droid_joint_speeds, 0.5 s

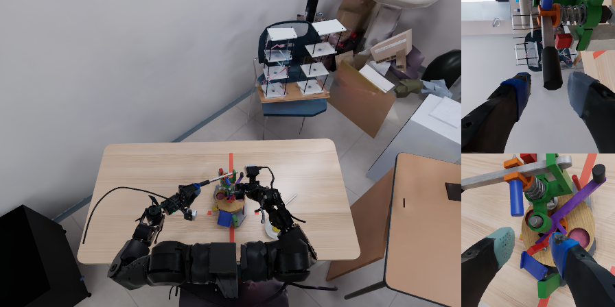R joints 15 23 -22 111 45 -20 -66, 321 -36 226, 53 49 -70, 28 -87 -40, 32. L joints -1 -49 20 90 48 6 -36, 321 119 224, 62 -76 -19, -15 13 -98, 29. Camera -131 -18 1224, 52 1 -86, -2 -100 -2

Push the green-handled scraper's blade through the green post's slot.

[-0.05, 0.04, 0.11, -0.17, -0.09, -0.43, -0.17, 0.66, 0.12, -0.01, -0.06, -0.08, -0.55, -0.26, -0.27, 0.50]
